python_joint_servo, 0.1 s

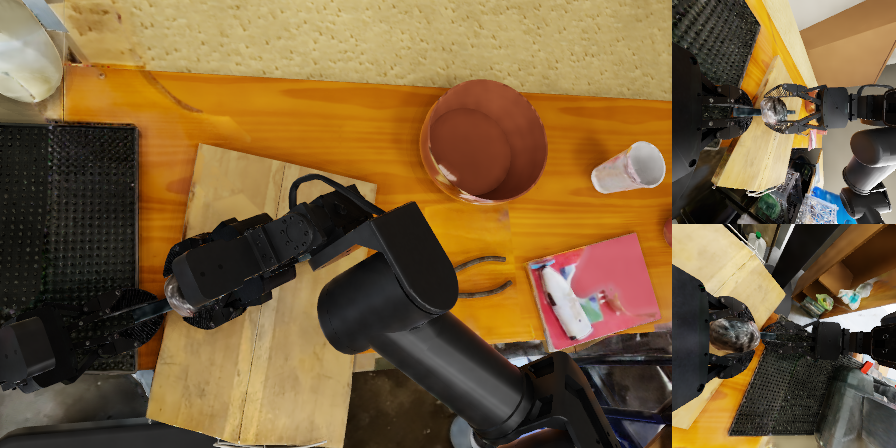R joints -46 -42 53 -110 3 31 84, 393 -69 51, -19 46 -87, 92 38 0, 50. L joints -14 47 -43 -120 29 24 -24, 374 -25 28, 28 -86 -42, -95 -31 0, 16. Camera 330 4 858, 17 -31 -94, -7 -95 30
right.servo_j([-0.810, -0.732, 0.921, -1.914, 0.055, 0.550, 1.464])
right.gripper.move(0.050)
left.servo_j([-0.252, 0.813, -0.755, -2.093, 0.510, 0.428, -0.411])
left.gripper.move(0.016)

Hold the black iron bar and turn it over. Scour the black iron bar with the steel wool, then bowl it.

right.servo_j([-0.816, -0.719, 0.933, -1.920, 0.060, 0.558, 1.464])
right.gripper.move(0.009)
left.gripper.move(0.000)
